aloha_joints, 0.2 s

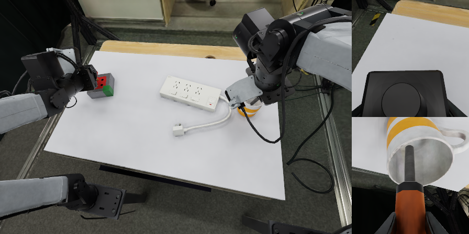R joints 33 108 93 -68 24 -87, 357 -159 143, 32 -27 -91, 85 50 15, 24. L joints 17 81 35 11 0 0, 376 423 111, 79 24 -56, 29 -96 0, 52. Camera 53 1 551, 41 16 -90, 18 -98 -9
[0.290, 1.411, 0.615, 0.199, -0.004, 0.002, 0.53, 0.577, 1.877, 1.625, -1.186, 0.419, -1.517, 0.24]

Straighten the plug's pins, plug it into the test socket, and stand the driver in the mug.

[0.278, 1.472, 0.637, 0.273, -0.012, -0.008, 0.10, 0.582, 1.871, 1.568, -1.084, 0.423, -1.502, 0.00]
